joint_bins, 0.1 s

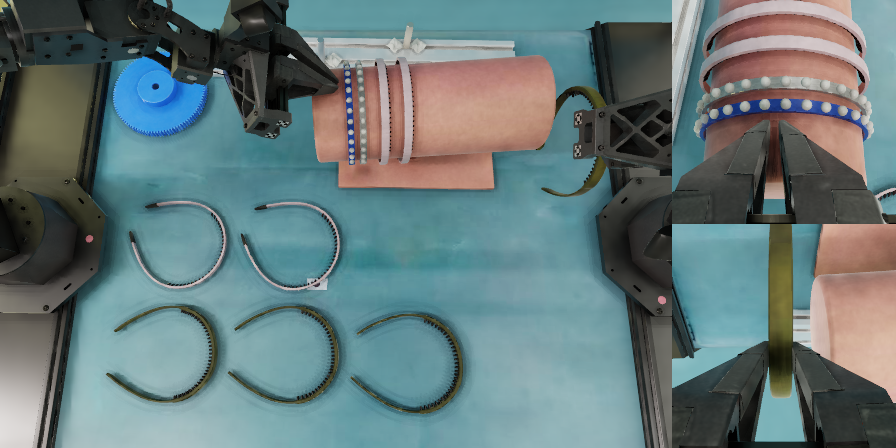R joints -1 -36 40 -20 83 -92, 76 -285 216, 34 7 -94, -4 100 6, 11. L joints 28 -5 31 110 -23 -98, 152 24 211, 5 -84 -53, -100 -6 -1, 0. Camera -149 2 690, 26 3 -96, 1 -100 -2

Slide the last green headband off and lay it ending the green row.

145 129 128 127 131 146 0 128 128 128 128 128 128 0
